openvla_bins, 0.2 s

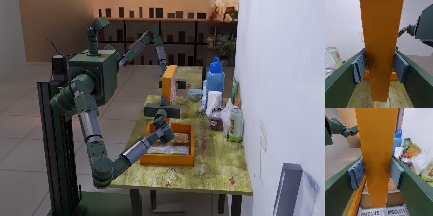R 16 -17 1774, 11 -25 96, 99 6 -10, 39. L 58 -113 2134, -2 27 -96, -100 -4 1, 39. Camera 835, 0 -94 -34

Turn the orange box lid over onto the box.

130 137 113 126 140 76 0 128 132 112 124 142 76 0
